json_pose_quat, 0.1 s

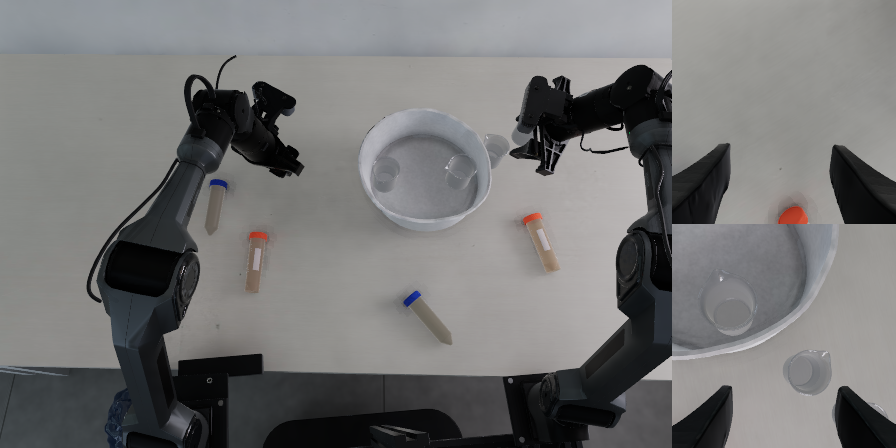R 431 -300 188, 27 39 -88, 93 -33 14, 60. L 447 129 138, 14 -22 -97, -63 -77 8, 61. Camera 4 37 959, 35 -1 -94, -7 -100 -2
{"right": {"position": [0.431, -0.300, 0.188], "rotation": [0.079, -0.784, -0.572, -0.229], "gripper": 0.060}, "left": {"position": [0.447, 0.129, 0.138], "rotation": [0.080, 0.936, -0.329, 0.101], "gripper": 0.061}}

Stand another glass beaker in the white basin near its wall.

{"right": {"position": [0.448, -0.311, 0.169], "rotation": [0.079, -0.796, -0.557, -0.226]}, "left": {"position": [0.451, 0.165, 0.117], "rotation": [0.062, 0.959, -0.267, 0.071]}}
